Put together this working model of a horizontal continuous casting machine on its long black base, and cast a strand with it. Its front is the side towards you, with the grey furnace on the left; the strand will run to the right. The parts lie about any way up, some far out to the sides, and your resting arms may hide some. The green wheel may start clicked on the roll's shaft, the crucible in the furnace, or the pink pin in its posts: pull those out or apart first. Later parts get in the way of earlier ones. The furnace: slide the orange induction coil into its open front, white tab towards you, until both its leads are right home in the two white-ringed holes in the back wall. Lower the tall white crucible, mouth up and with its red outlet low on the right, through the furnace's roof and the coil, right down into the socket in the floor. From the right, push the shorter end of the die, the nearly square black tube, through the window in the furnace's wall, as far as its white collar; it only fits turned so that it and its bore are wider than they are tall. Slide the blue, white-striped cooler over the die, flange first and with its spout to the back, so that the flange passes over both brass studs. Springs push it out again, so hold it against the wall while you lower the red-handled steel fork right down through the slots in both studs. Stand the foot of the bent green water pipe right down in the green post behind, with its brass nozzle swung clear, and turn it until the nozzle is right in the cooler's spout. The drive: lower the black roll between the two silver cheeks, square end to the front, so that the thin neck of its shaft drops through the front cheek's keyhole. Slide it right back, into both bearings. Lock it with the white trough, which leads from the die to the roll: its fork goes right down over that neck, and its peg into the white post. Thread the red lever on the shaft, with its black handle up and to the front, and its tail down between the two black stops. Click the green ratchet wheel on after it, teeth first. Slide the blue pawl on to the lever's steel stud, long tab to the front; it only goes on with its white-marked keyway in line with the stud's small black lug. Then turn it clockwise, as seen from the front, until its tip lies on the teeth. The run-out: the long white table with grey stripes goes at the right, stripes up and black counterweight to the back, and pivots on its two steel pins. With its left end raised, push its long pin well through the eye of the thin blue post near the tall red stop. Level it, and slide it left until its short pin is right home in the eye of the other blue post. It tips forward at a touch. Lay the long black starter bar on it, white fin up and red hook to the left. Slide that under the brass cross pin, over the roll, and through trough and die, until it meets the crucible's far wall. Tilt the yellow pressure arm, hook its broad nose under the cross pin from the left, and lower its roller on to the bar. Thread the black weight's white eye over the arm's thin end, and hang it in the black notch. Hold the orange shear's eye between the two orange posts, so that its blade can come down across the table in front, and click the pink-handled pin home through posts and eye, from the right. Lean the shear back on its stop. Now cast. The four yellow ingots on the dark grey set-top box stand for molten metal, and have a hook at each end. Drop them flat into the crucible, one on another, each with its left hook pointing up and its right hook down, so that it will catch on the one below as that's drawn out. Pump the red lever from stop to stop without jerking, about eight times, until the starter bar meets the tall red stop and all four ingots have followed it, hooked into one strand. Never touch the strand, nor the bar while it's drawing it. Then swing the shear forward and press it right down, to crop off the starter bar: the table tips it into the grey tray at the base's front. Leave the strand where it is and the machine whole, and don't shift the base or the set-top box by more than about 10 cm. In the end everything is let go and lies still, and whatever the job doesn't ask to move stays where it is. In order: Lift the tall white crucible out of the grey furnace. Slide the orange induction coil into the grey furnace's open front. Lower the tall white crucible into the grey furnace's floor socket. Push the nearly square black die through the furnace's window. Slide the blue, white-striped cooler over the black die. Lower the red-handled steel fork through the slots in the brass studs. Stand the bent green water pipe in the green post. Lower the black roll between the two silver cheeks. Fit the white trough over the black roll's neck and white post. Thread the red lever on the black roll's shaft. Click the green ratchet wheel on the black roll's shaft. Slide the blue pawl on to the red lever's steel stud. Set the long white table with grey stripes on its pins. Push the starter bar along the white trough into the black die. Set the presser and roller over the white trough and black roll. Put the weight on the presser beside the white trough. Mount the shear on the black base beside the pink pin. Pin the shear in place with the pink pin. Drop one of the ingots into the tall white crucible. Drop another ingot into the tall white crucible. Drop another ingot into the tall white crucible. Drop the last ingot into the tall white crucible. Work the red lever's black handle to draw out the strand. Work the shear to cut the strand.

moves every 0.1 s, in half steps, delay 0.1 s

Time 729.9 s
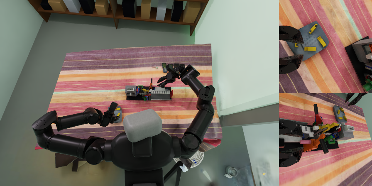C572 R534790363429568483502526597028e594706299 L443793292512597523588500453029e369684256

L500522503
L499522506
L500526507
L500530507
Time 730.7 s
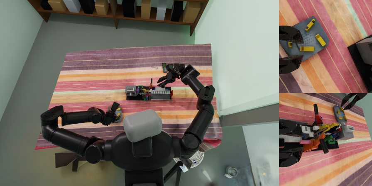C572 R534790363429568483502526597028e594706299 L444804294511597522588500453029e373686266

L502526509
L502530509498500501500
L500520507
L502514506
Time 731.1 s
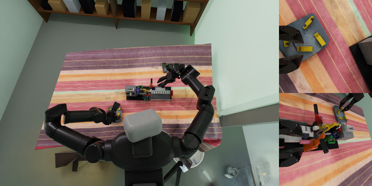C572 R534790363429568483502526597028e594706299 L444809295511597522588500453029e375688270

L502516506
L500516507
L500514507
L500508507501502502471
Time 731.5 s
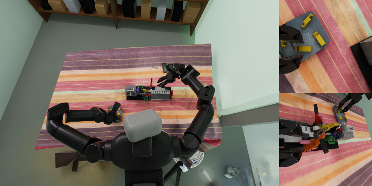C572 R534790363429568483502526597028e594706299 L445812295511597521588500453029e377689272

L501502504501502502471
L499500506501500502479
L500500503500500500485
L501500504502500499485
